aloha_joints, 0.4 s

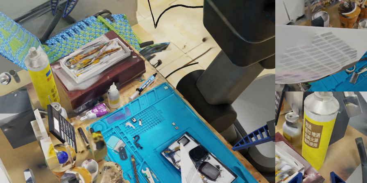R joints -1 -43 -24 -102 84 -72 22, 409 -288 236, 58 67 -46, 79 -60 12, 27. L joints 35 39 73 -131 -73 -81 -56, 245 409 353, 76 -31 -57, -39 -92 -1, 102. Camera 537 583 984, -24 -54 -80, -92 40 0
[0.602, 0.678, 1.273, -2.290, -1.280, -1.417, -0.979, 1.00, -0.018, -0.752, -0.415, -1.775, 1.462, -1.255, 0.389, 0.26]

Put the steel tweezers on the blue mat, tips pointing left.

[0.602, 0.678, 1.273, -2.290, -1.280, -1.417, -0.979, 1.00, -0.353, -1.023, -0.125, -1.448, 1.310, -1.533, 0.110, 0.25]
